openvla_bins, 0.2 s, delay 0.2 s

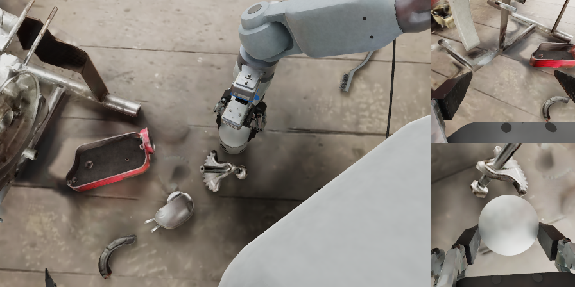R 41 -22 1177, -16 59 79, -92 -38 9, 66. L -343 236 930, -30 -61 73, 93 -35 10, 101. Camera 1194, 0 -23 -97

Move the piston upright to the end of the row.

132 124 112 128 128 128 64 128 128 128 128 128 128 255
